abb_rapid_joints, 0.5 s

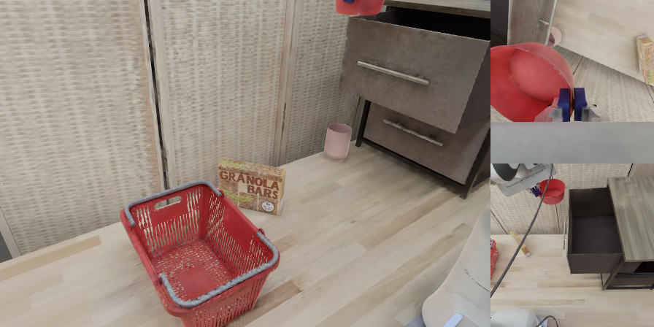R joints 5 -26 -11 -124 -14 113 23, 463 -100 497, 22 -18 -96, -32 92 -24, 4. Camera -71 524 544, 71 -48 -51, -55 -83 3
MoveAbsJ [4.7,-25.7,-11.3,-124.1,-14.5,112.6,22.6], vmax, fine, tool0;
g_MoveTo 3.8;

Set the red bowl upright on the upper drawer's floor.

MoveAbsJ [5.6,-27.0,-14.9,-122.6,-13.9,110.9,11.7], vmax, fine, tool0;
g_MoveTo 0.0;
